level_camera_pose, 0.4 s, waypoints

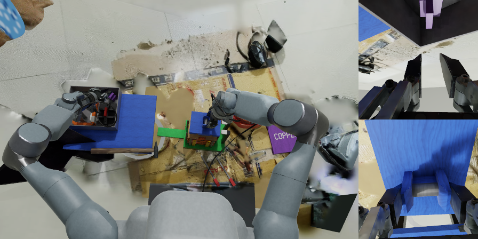R 151 1278 429, -24 97 3, -13 -1 -99, 50. L -336 1271 589, 37 71 60, -85 0 53, 22. Camera 1518, 1 95 33, 100 -1 0
R538820357476597503487499401050 L416818397537571560415500553022

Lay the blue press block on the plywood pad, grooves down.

R537823356474597503489501401009
